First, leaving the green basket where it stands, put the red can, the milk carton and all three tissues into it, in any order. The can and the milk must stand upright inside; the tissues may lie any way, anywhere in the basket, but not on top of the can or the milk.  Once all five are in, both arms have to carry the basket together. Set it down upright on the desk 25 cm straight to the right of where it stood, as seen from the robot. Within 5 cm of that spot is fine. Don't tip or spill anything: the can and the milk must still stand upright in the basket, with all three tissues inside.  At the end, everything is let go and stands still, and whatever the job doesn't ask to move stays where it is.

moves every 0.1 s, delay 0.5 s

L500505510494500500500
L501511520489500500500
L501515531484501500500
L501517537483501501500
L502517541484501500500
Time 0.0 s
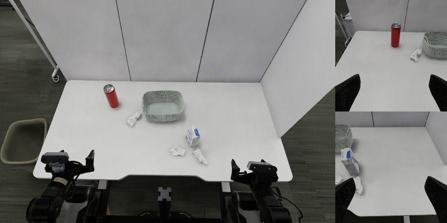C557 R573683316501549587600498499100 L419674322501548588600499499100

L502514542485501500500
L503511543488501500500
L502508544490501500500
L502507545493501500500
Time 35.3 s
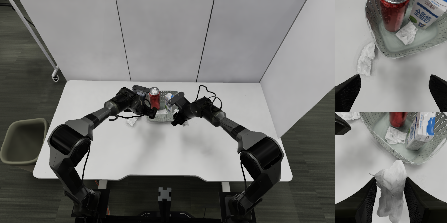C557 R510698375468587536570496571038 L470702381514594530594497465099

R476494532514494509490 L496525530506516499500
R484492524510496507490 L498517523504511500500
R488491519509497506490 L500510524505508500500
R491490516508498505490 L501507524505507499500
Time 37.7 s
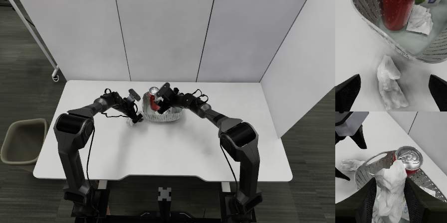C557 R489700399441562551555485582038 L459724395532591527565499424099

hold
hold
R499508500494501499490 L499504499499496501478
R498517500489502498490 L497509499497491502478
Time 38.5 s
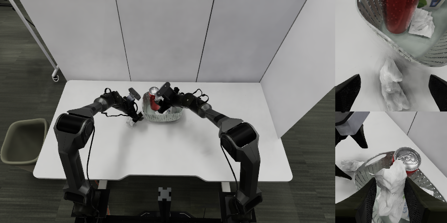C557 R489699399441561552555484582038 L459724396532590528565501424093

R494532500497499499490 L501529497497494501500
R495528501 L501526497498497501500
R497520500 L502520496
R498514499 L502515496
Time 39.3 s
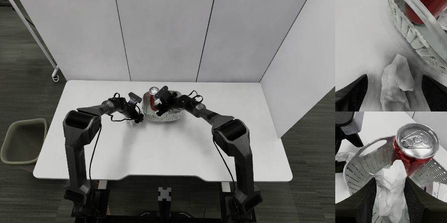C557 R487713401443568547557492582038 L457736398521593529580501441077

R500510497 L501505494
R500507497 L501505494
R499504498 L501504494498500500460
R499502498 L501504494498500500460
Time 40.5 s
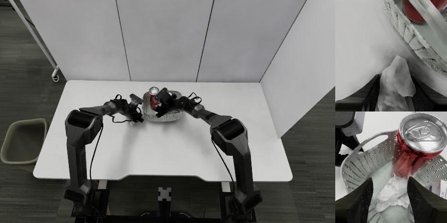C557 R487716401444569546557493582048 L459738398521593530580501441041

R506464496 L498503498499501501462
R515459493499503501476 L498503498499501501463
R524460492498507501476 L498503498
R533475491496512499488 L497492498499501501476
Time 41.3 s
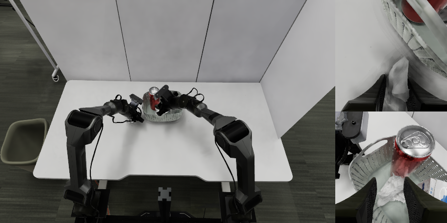C557 R489708399445569546559493580031 L459738398521593530581500441024

R531498498497513499500 L493449495511501495490
R532498498497513499500 L493450491512501494490
R530498498498512499500 L493454492512501493490
R532499498498513499500 L499451495516503493490
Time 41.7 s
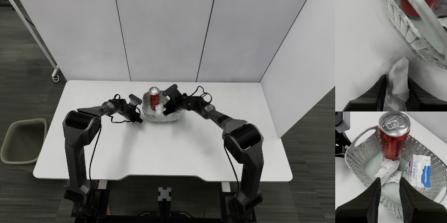C557 R500705395454574549570497571025 L457735395521594528580500440023

R535499497497514499500 L505448497518506492490
R527497499498511500500 L506459500515505494490
R525498499498510500500 L516463504514510496490
R525499497498510499500 L525466506514513497490
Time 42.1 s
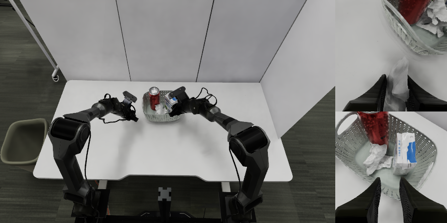C557 R510707393462578550579499561025 L454722391525590535579501439023

R526499496497510499500 L534468508515517498490
R524499496497510499500 L541470511515520498490
R517498498498506499500 L545473514514520499490
R510497498499503499500 L546476515512520499490
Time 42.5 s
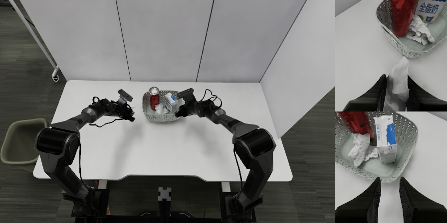C557 R519709392470580552587500550025 L455711389534583545575504434023

R506497499 L544481513510519499490
R505496499 L540483511508517499490
R505496499 L533484508507514499490
R504496500 L528485507506511499490
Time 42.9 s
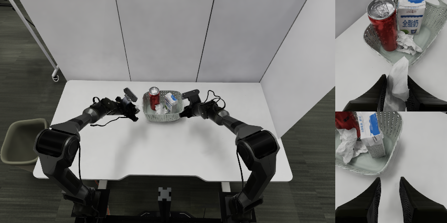C557 R525710391476582552591500541025 L464705390544576548562513423023

R504497500 L524485506505509498490
R502498500 L522485506504508498490
L519485505504507498490
L515486504503505498490
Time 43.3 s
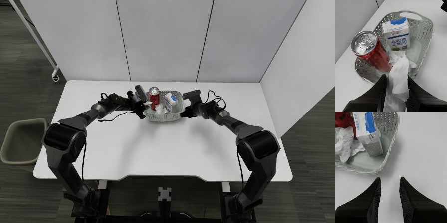C557 R526710390477582552592500540025 L476703394551573545546521414023

L514486503503505498490
L514486504504505498490
L515486504504506498490
L516486504504506498490
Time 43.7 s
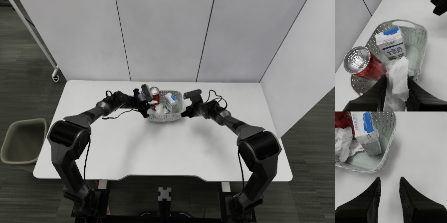C557 R527709390478583552592500540025 L482702395555572543538524411023

L513486503503504498490
L511486502502503498490
L508486502502502498490
L507487502502502498490
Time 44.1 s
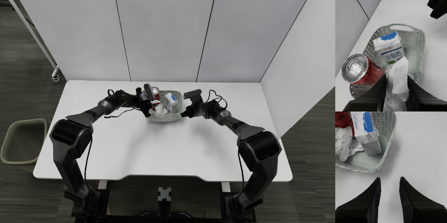C557 R527709390478583552592500540025 L484702395556571542534526410023

L506487501502501498490
L506488501502501498490
L505489501
L503491501
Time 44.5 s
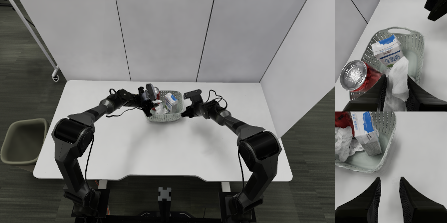C557 R527709390478583552592500540025 L486702396558571541531527409023

L502494501
L501496500
L501497500
L500497500
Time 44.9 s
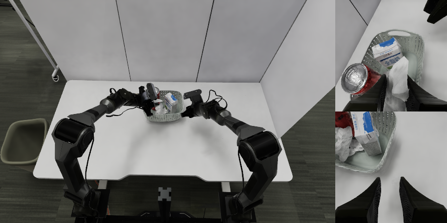C557 R527709390478583552592500540025 L487701396559570541530528409023

hold
hold
hold
hold
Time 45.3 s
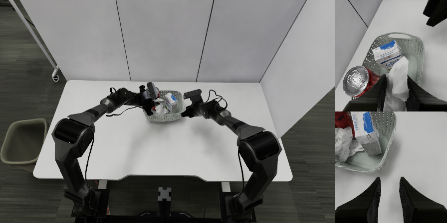C557 R527709390478583552592500540025 L488700396559570541530528409022

hold
L502508507498500503490
L505515513497500506490
L506527514497500507490
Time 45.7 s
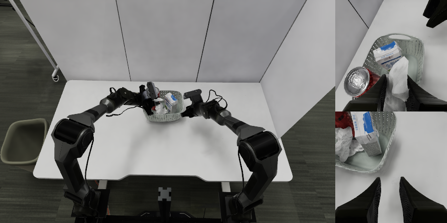C557 R527709390478583552592500540025 L488699396559569541530528409022

L506539511496500506490
L506541507497500504490
L505537507
L504530507
L504526506
L502522504
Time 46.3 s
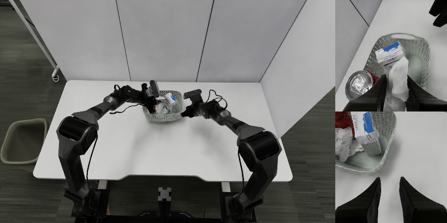C557 R527709390478583552592500540025 L490702400557572540529528408022

L501519502
L499514501
L498512500
L498510500499500501514
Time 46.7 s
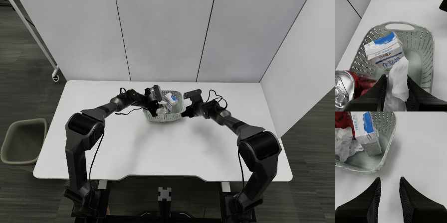C557 R527709390478583552592500540025 L492712401555574538529526408022

L498510500499500501511
L498510499499500502509
L498510499
L498508500
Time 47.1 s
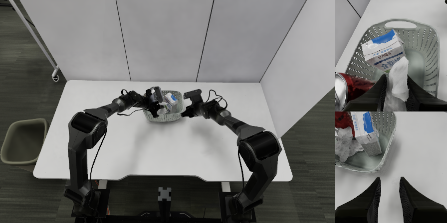C557 R527709390478583552592500540025 L493715402556573539529527408022

L498506499
R497498509500505501500 L498505499
R493496517500510502500 L499504499
R489495526499515503500 L497494498
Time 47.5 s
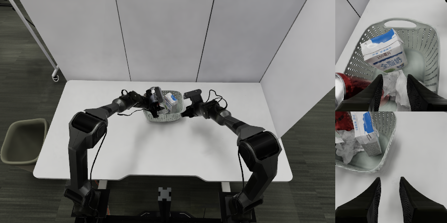C557 R527709390478583552592500540025 L493716402556574538529526408033

R486499530498518504500 L495483496
R486501528498517503500 L492470493500498500500
R487502526498516503500 L491457491500495499500
R492504516497511501500 L493462493500495499500
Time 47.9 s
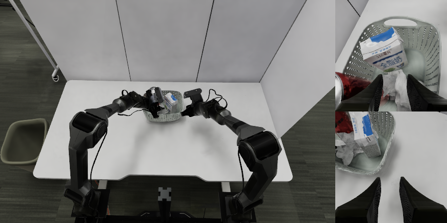C557 R527707392479582553593500537025 L493716402555574539529526408033

R493505514497510501500 L494472492499489499490
R493505513497509501500 L496480489498483500490
R494506511498508501500 L497485488498478500495
R495506508498506500500 L497487491499476500500
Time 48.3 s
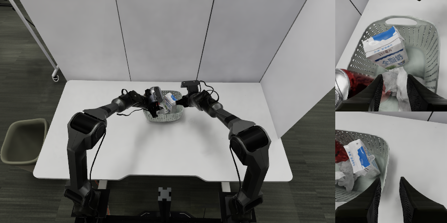C557 R523704403485580558598504519025 L491713401553575540529528409033

R497507503498503500500 L497489493500475500500
R498508500 L496490494501475500500
R499508499 L495490495501474499500
R499508499 L494490495501474498500
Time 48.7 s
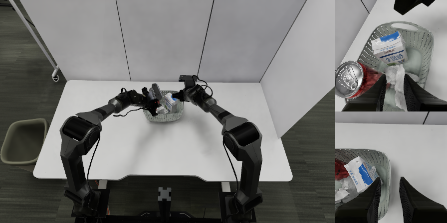C557 R521703409490581558599507508025 L489706398547577544540525412024

R499509498 L491491496501474497500
R499509498 L488491497501474497500
R499507499 L485492500502474495500
R499505499 L483492503502475494500
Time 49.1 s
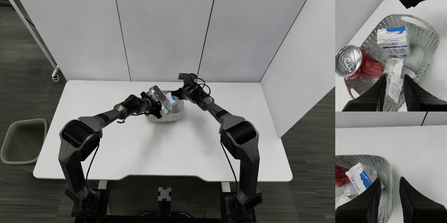C557 R520702410491580559600508504025 L488706395531579553561526425024

R499503499 L481493506503476491500
L479494508503476490500
L476496512504477488500
L473496515505478487500
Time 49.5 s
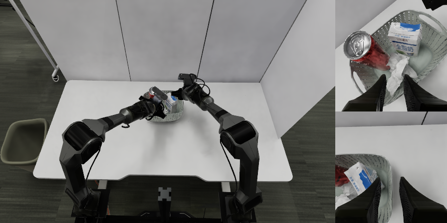C557 R520703410492581558600508504025 L486705393517578560579525445024

L472496517506480487500
L476496517506483488500
L482494514506487489500
L486494512505490491500
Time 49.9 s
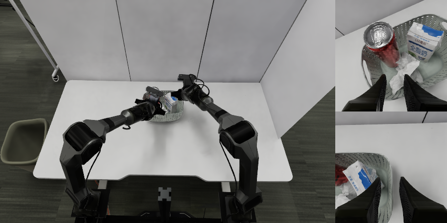C557 R520704410492581558600507504025 L482705395508576565593518467024

L488495510505492492500
L489495509504493494500
L490496508504494494500
L493496506503496496500
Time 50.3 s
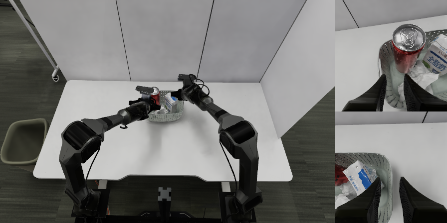C557 R520704410492581558600507504025 L474705400503572569599507488024

L492496506502496496500
L491496506502495497500
L490496507503495496500
L492497505502496497500
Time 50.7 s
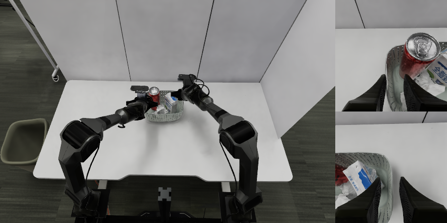C557 R520704410492581558600507504025 L471705402503569572600499497024

L495497504502497498500
L497497502
L497497502
L497497502
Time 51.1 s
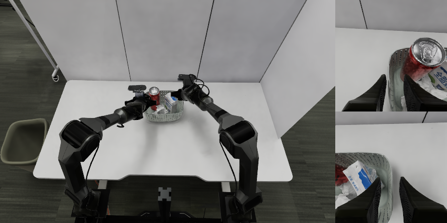C557 R520704410492581558600507504025 L469705404503568573600495501024

L496497502
L497497501
L499497501
L499498501
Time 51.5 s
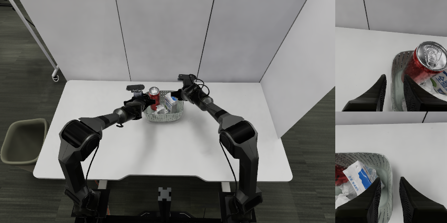C557 R520704410492581558600507504025 L468705405502567574600493503024

L500498501
L500498500
hold
hold
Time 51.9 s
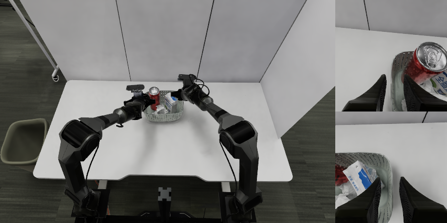C557 R520704410492581558600507504025 L468705405502567574600493503024

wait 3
R500509501 L500507504
R500519503500501499500 L500516509
R500526505 L500524511500501500500
R499528508 L500529512
R498523509 L501526511
R498519510 L501523509
R499513508 L501517507
R500509507 L501511506
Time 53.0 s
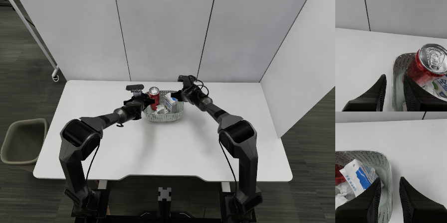C557 R520708410493582556600507502025 L467707406502566575600493504024

R501504506 L501506505
R501501505 L501503504
R501499504502499500475 L501502504501500500476
R501499504502499500475 L501501503501500500476
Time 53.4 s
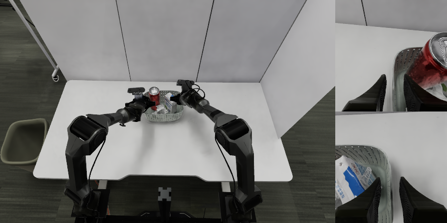C557 R519716411493583556600507502025 L468715409503567574600493502024

R501499504502499500489 L501501503500500500490
R500498503 L501501502
R499499503 L501501502
R498499502
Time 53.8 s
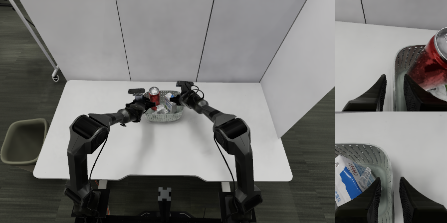C557 R519718412493583556600507502018 L468717409503567574600493502017

R498494502 L500497500
R498490502 L500492500
R500481502 L502484500
R502473501 L505476500
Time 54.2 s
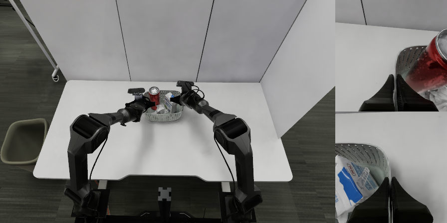C557 R520718412494582557600506503002 L467717410503567575600493502002

R506466501 L507468500
R508458501 L509461500503500499498
R506458503504501502499 L508461502504500499498
R504461504504501503499 L506464503505500499498
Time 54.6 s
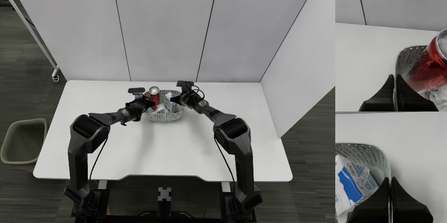C557 R520718412494582557600506503002 L467717410503567574600494502002

R501469504504501503499 L503471503505500500498
R499474503504501502499 L501476502505500500498
R499475503504501502499 L501478502504500499498
R499475503504501502499 L502478503504500499498
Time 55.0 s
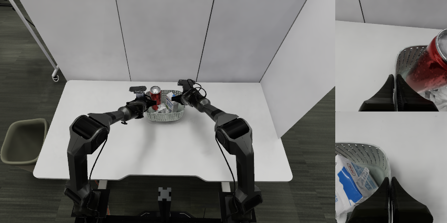C557 R522715411494584554600505503002 L469714410503570571600494502002

R500475503504501502499 L501478503505500499498
R500475504504501503499 L501478503505500499498
R500479503503501502499 L501481502504500499498
R499485502502501502499 L501487502
